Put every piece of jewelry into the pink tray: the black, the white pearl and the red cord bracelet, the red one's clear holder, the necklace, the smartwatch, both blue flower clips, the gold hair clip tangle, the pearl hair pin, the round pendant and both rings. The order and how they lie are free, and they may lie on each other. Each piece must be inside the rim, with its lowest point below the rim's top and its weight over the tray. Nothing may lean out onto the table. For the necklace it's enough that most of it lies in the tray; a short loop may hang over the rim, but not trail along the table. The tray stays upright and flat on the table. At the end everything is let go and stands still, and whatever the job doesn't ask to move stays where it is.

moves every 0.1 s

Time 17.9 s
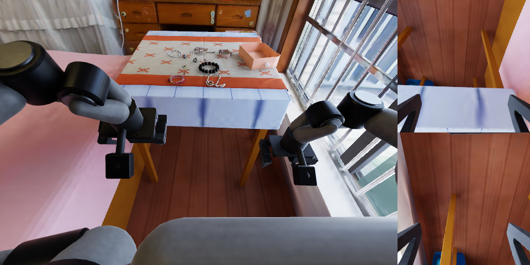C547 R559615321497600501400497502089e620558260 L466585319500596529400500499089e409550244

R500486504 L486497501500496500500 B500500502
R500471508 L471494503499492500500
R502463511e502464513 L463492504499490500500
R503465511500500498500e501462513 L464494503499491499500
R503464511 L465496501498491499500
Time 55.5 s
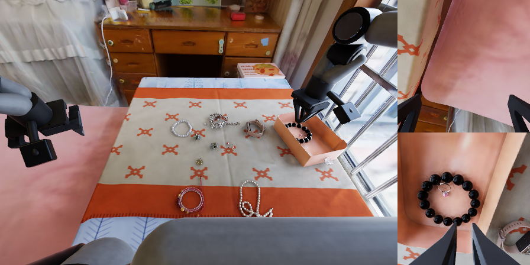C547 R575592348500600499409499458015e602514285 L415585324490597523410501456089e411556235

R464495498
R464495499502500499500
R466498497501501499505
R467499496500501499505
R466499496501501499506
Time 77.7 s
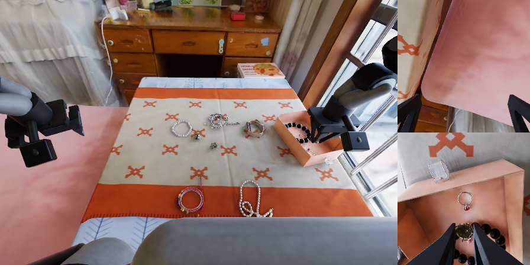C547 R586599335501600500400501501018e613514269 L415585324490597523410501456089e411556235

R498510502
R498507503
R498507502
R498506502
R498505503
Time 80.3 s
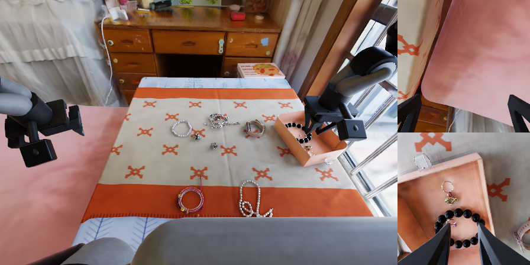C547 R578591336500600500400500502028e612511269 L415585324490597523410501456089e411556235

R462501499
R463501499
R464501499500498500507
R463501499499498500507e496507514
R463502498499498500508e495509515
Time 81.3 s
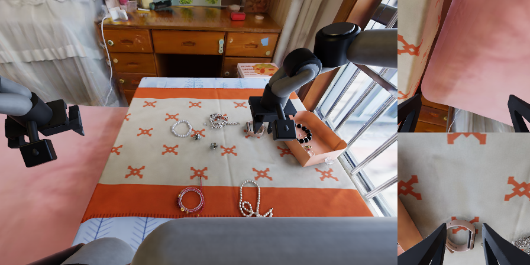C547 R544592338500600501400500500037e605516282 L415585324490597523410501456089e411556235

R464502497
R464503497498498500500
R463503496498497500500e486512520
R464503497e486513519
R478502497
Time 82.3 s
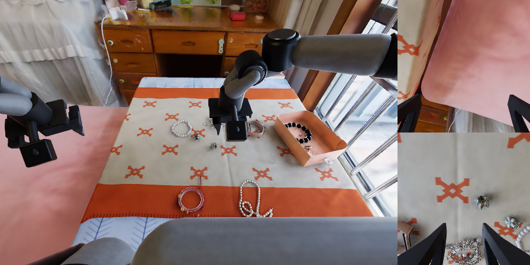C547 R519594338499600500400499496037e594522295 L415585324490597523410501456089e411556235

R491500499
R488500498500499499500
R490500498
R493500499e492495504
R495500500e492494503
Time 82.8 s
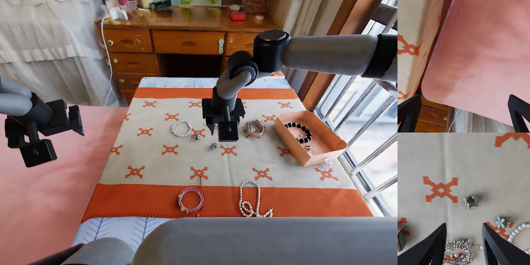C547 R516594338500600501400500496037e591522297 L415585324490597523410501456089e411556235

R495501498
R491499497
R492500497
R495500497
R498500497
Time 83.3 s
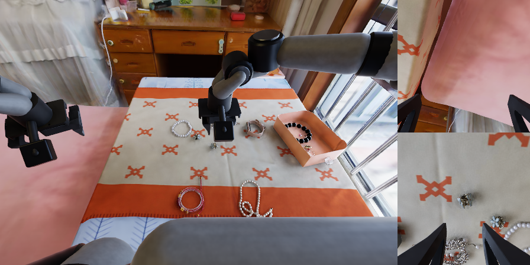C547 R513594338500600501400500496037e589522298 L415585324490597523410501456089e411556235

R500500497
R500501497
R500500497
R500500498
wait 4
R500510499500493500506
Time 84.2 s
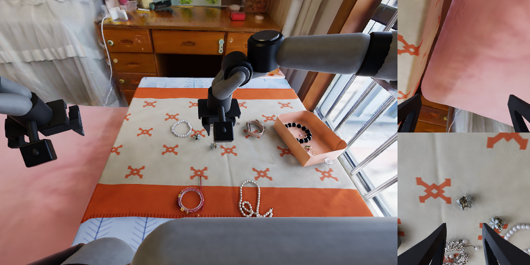C547 R513594337500600500400500495038e589522298 L415585324490597523410501456089e411556235

R500521498500487500506
R499528498500485500500
R499530497499487500500
R499522498499493500500
R499517499
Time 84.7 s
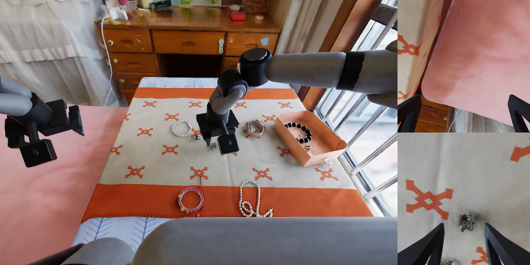C547 R513605337501600500403501477042e587528301 L415585324490597523410501456089e411556235

R499510500
R499507500
R500503500
hold
R500501500500499501495
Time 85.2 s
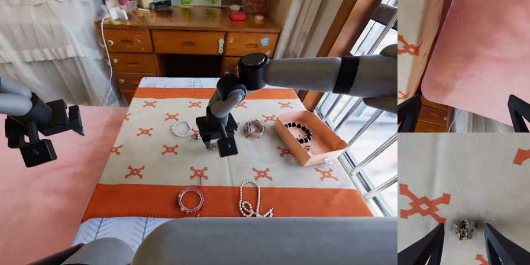C547 R513607337501600500403501477041e586530301 L415585324490597523410501456089e411556235

R500501501500499501495
R501501501500500500490
R501500501501500500490
R500499501501500500490
R500499500500500500490
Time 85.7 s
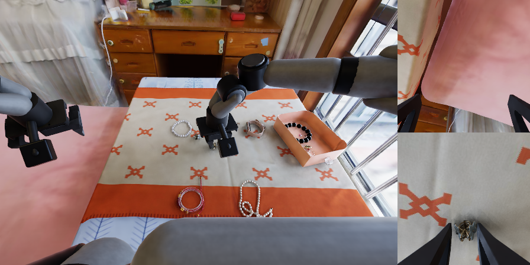C547 R513608337501600500403501476024e586530301 L415585324490597523410501456089e411556235

R499499499500500501490
R500499500500500500490
R499499499500500500491
R500499500500500500491
R501499501500500500495
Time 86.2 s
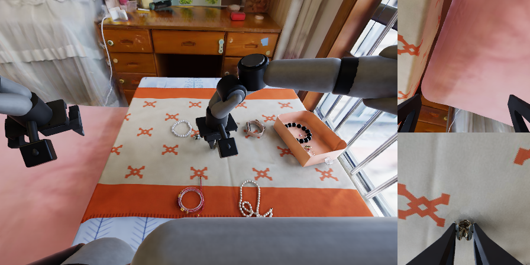C547 R513608337500600500403500476018e586530301 L415585324490597523410501456089e411556235

R500499500500500500495
R500496500500500500495
R501492500500500500505
R500482500
R500474500
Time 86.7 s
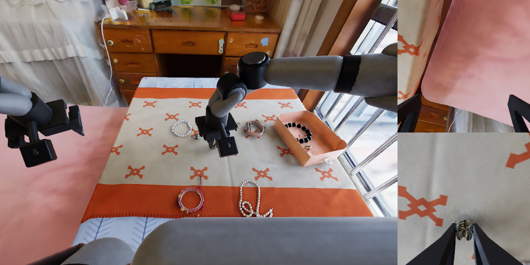C547 R512605336500600499403499476018e587529301 L415585324490597523410501456089e411556235

R501469503
R502470502
R502482502
R502492502
R502498501
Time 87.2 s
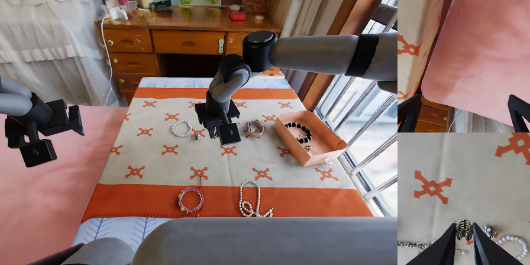C547 R512596337500600500403500476018e587523300 L415585324490597523410501456089e411556235

R502498500
R502498500
R502499500
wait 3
R512495503
R525493507
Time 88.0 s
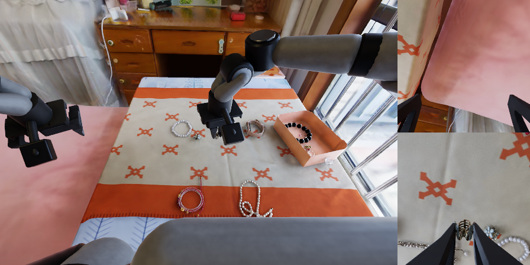C547 R515595337500600500403500475018e588523299 L415585324490597523410501456089e411556235

R534492510
R534492510
R533490511
R533490511
R533491511
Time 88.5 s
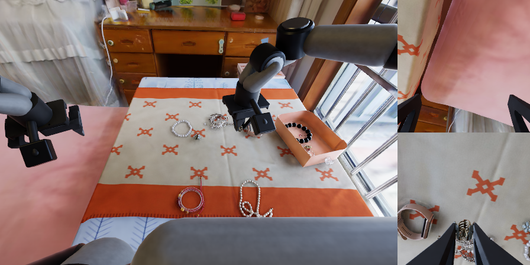C547 R532591341501600500403501475018e596520293 L415585324490597523410501456089e411556235

R534492510
R534494511
R534496511e512503492
R535498511e511506493
R536502509
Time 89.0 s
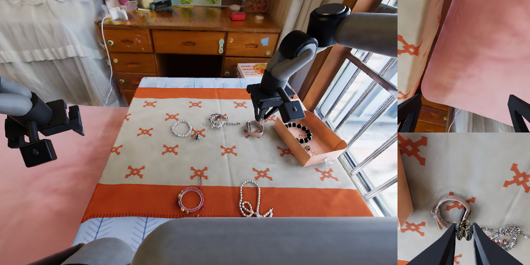C547 R547587346499600500403500475018e601519289 L415585324490597523410501456089e411556235

R539505508
R537502509
R535501509
R535502509
R535503508
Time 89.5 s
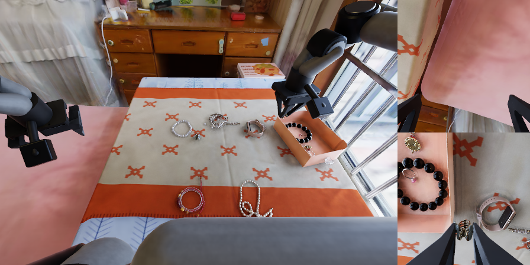C547 R565588351501600501403501475018e604522287 L415585324490597523410501456089e411556235

R535503508
R534503508
R533504508
R528512506
R522519504
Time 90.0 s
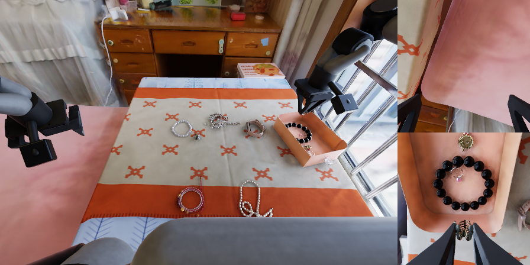C547 R582590355501600502403501476018e606526288 L415585324490597523410501456089e411556235

R510515500
R501514500
R497514500
R498516501
R499517499
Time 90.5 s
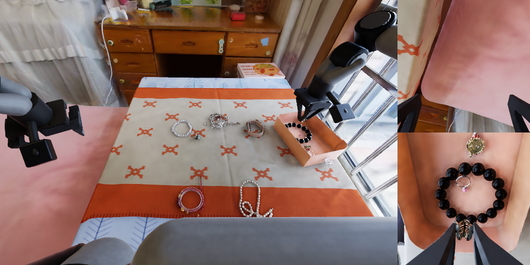C547 R583597355500600500403501476018e607530288 L415585324490597523410501456089e411556235

R499513500e499501501
R498508501e498497500
R498506500
R497504502
R497506501
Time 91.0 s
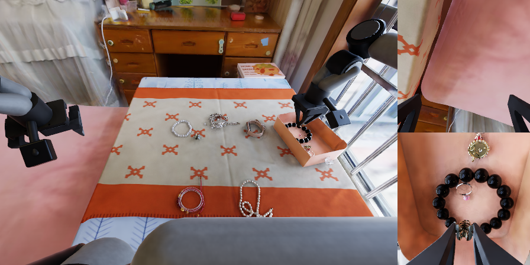C547 R584601355501600500403501476018e607531288 L415585324490597523410501456089e411556235

R498506501
R497507500
R498506501e497495501
R498503502500500501514e497493501
R499500501500500500511
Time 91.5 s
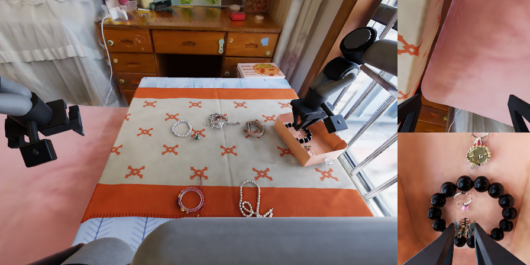C547 R584604354501600499403500476024e606531288 L415585324490597523410501456089e411556235

R499497503501500500507
R498499502
R498501501
R498500501
R498500501
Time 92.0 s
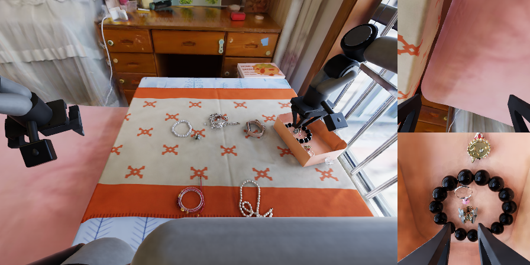C547 R583603355501600500403501476028e606530288 L415585324490597523410501456089e411556235

hold
hold
hold
R500490500
R500481500
R497470500
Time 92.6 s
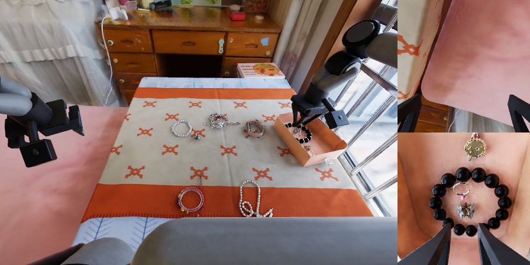C547 R583600355500600500403499476028e605528288 L415585324490597523410501456089e411556235

R495465500
R485473499
R474483498
R465492498e484476503
R465496498e484480504
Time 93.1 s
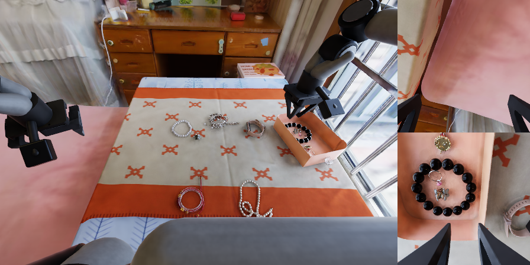C547 R572592353501600499403500476028e600517288 L415585324490597523410501456089e411556235

R465497498
R464495499
R465498497501500499507
R465501495500499499507
R464500495500499499507
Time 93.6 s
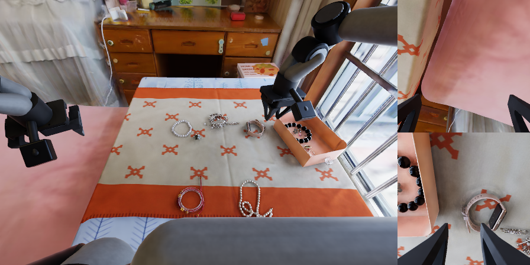C547 R555592352500600500403500477034e594512291 L415585324490597523410501456089e411556235

R464499496
R464500495500499500505
R465500495
R465501494
R465501494
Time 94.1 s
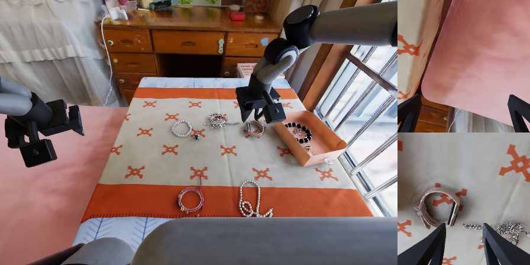C547 R538593351499600500403499478038e587511294 L415585324490597523410501456089e411556235

R464501494e488505510
R465501494e488506510
R464500495
R464503493
R463502493
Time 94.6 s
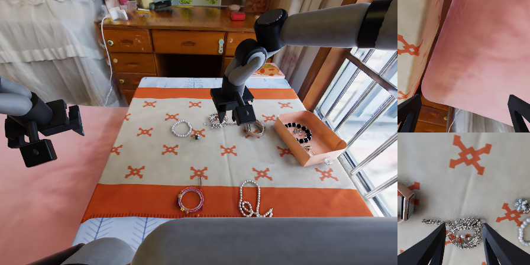C547 R520593349499600501403499477038e580512298 L415585324490597523410501456089e411556235

R465502493
R481502495
R484502497
R483502497
R481502497
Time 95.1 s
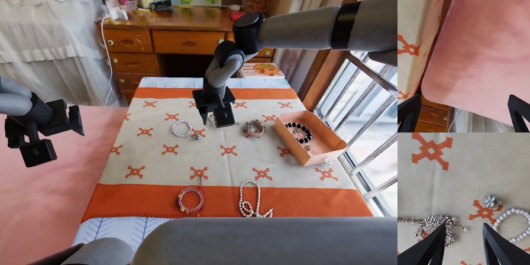C547 R509593348499600501403499477038e574514301 L415585324490597523410501456089e411556235

R486501495e495507505
R490501497e497507504
R491500498
R491500497
R490499497
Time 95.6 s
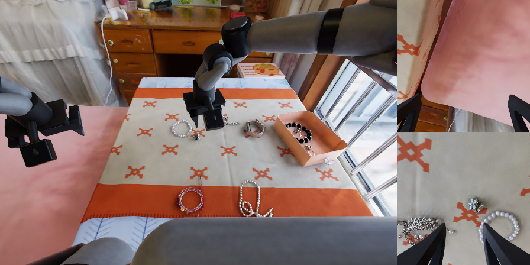C547 R503594346500600501403500476038e571516303 L415585324490597523410501456089e411556235

R493499499
R494499499
R494499499
R494499498
R495499499
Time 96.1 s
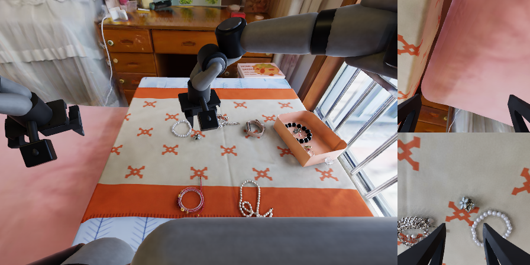C547 R501594346500600501403500476038e569516304 L415585324490597523410501456089e411556235

R497499499
R498499499
hold
hold
hold
hold
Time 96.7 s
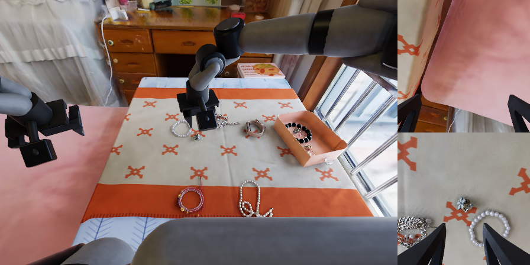C547 R500594346500600501403500476038e569516304 L415585324490597523410501456089e411556235

hold
hold
R500510500
R500521501
R501528500
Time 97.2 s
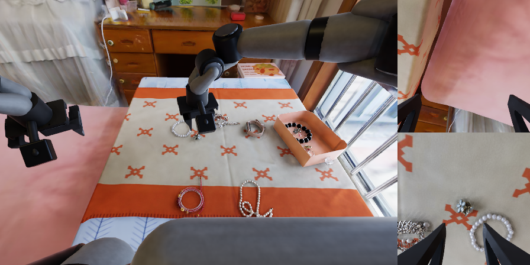C547 R500598346500600501403500477038e569519305 L415585324490597523410501456089e411556235

R500529499
R500523498
R500518498
R500511499
R500507500
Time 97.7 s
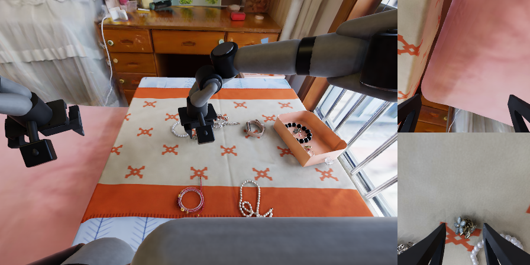C547 R500607346500600500403500477038e568524306 L415585324490597523410501456089e411556235

R501504499
R501502499
R501502499500499500495
R501502499500499500495
R501502499500499500490
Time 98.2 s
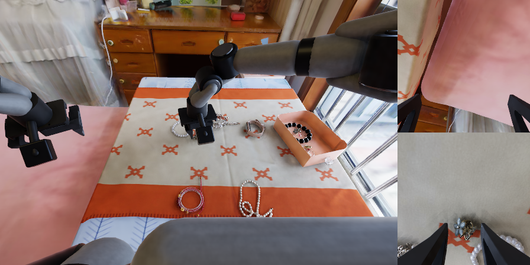C547 R500607346500600500403500477032e568524306 L415585324490597523410501456089e411556235

R501501499500499500490
R500500500500500500490
R500500500500500499490
R500500500500500499490
R501500499500500500495e502503501
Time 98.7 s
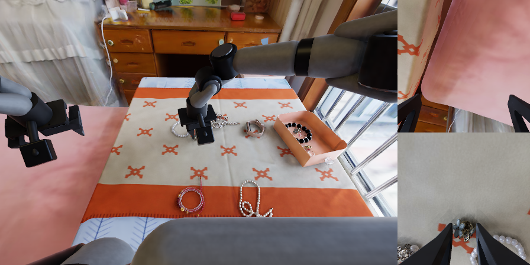C547 R499608346500600500403500476024e568524306 L415585324490597523410501456089e411556235

R501500499500500500495e503503500
R500496499499500500495
R501492501500500499505
R501483500
R500473501
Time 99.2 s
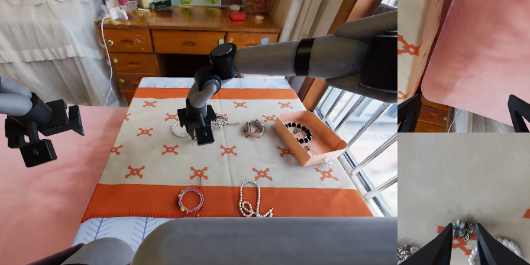C547 R499606345501600499403500476024e568524306 L415585324490597523410501456089e411556235

R500467503
R500467504
R501479502
R501489502
R501495502
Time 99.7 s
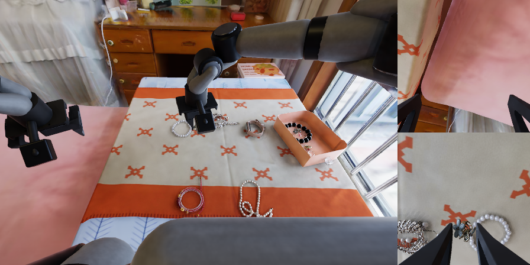C547 R499597346501600500403501476024e568518305 L415585324490597523410501456089e411556235

R501496501
R500496501
R500496501
R500496501
R500498501
hold
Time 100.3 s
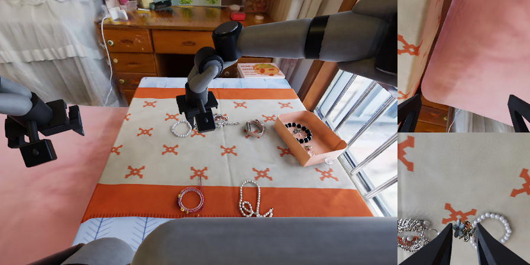C547 R499596346501600500403501476024e570518304 L415585324490597523410501456089e411556235

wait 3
R512496500500503500500
R525494500500506500500
R535493502500509500500
R538493504500510500500
R535493501500509501500
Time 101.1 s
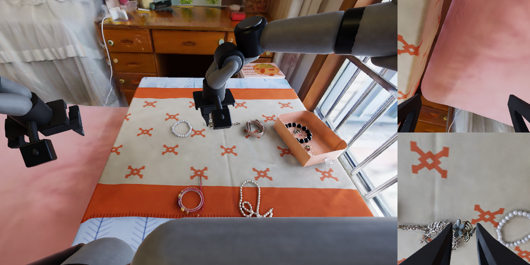C547 R512593346501600500401501486024e578514300 L415585324490597523410501456089e411556235

R534493501500509501500
R535494501500509500500e525494485
R535493501500510500500e524496485
R534493501500509501500
R535494502500509500500
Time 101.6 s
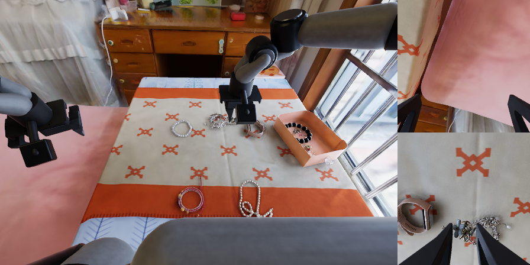C547 R529590347500600500400500501024e589511293 L415585324490597523410501456089e411556235

R535496501500509500500
R535498499500509500500
R535499500500509501500
R535500501500509501500
R534500500500509501500
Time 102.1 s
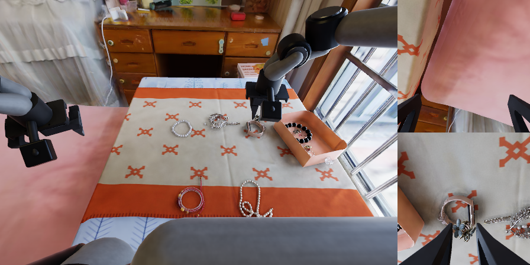C547 R546589348501600500401501516024e597509286 L415585324490597523410501456089e411556235

R535501499499509501500
R535500500500509501500e516502485
R535500501500509501500e515503486
R536501501500509500500
R536503499499509499500
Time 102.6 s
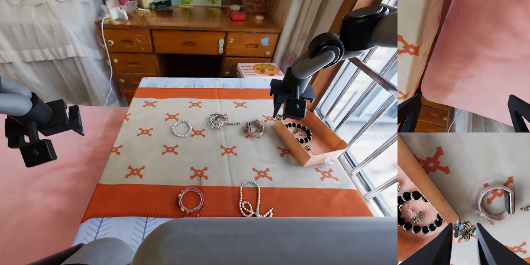C547 R562588349500600500404499530024e603509279 L415585324490597523410501456089e411556235

R537502500500509500500
R538502500500509500500
R537503500500509500500
R536503501500509501500
R530509500500506501500
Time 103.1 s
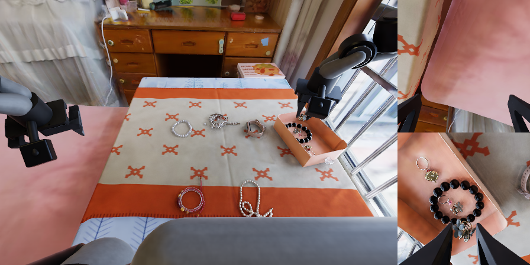C547 R579589349500600500410500543024e606509274 L415585324490597523410501456089e411556235

R525515500
R513511500
R505512501
R501514502
R500515502e504510503
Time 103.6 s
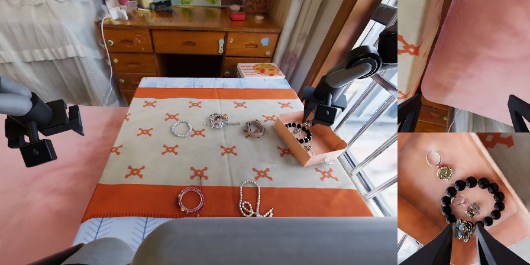C547 R584595349500600500410500544024e608511275 L415585324490597523410501456089e411556235

R501516501e504510503
R499511499
R502509499
R500507501
R499508500
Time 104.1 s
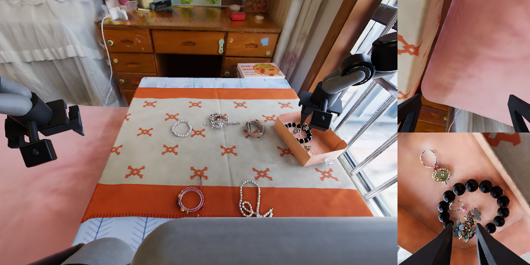C547 R584599349500600500410500544024e609514276 L415585324490597523410501456089e411556235

R499508500
R500508500
R500508500
R499507499
R499505500500500500514
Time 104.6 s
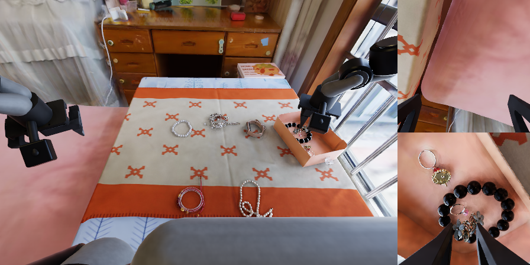C547 R585601349500600500411500545026e609515276 L415585324490597523410501456089e411556235

R499504500500500500511
R498503500500499500507
R499503499
R499503500
R499503500
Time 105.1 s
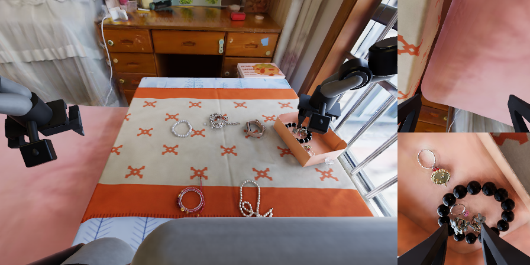C547 R585601349500600500410500544034e609515276 L415585324490597523410501456089e411556235

R499502499
hold
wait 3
R500491500
R500482500
R496473501500503500500
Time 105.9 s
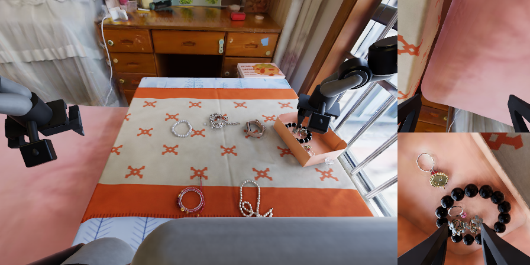C547 R583599349499600500410500544034e608514276 L415585324490597523410501456089e411556235

R495466503500505500500
R484474505500511500500
R476485507500516499500
R468494505499517499500
R465498506499516500500
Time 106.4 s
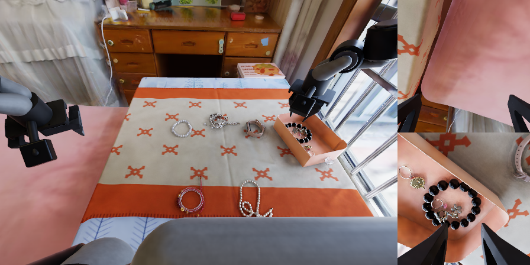C547 R574591352500600500424500565034e607510275 L415585324490597523410501456089e411556235

R464500506499516500500
R465500507499516500500
R465501506499516500495e493505514
R464501505499516500495e492507515
R463500506499516501495
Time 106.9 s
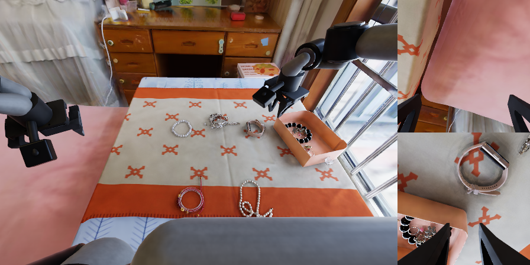C547 R559592357500600502447499585030e602511282 L415585324490597523410501456089e411556235

R464502505498516501500
R462501505499516501500
R461500506499516501500
R473499503499508501500
R476498503500507501500
